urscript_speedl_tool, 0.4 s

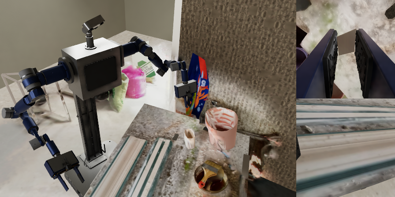R -379 1121 859, 60 42 -68, -64 -25 -72, 86. L 281 1084 1501, 15 98 -15, -91 8 -41, 15. Base. Head 25 50. Camera 1290, 0 56 83, 100 0 0

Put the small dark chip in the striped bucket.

speedl(in_tool([0.000, 0.000, 0.000, 0.00, 0.00, 0.00]), a=5) # right
rq_move(0) # right
speedl(in_tool([0.076, -0.058, -0.018, 0.09, 0.02, -0.44]), a=5) # left
rq_move(222) # left
set_base([0.000, 0.000, 0.000])
set_head([0.00, 0.00])
